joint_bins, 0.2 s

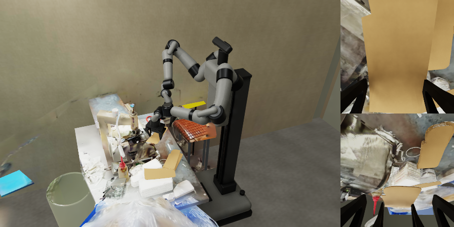R joints 48 147 73 -144 -51 -19 -22, 354 -9 196, 36 41 -84, -74 67 0, 83. L joints -47 42 -59 -109 -32 10 -80, 438 80 180, 2 -2 -100, -74 67 -3, 67. Camera 812 1451 1320, -27 -78 -56, -95 32 0

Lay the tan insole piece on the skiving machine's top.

130 137 128 133 134 135 125 214 128 128 128 128 128 128 128 172
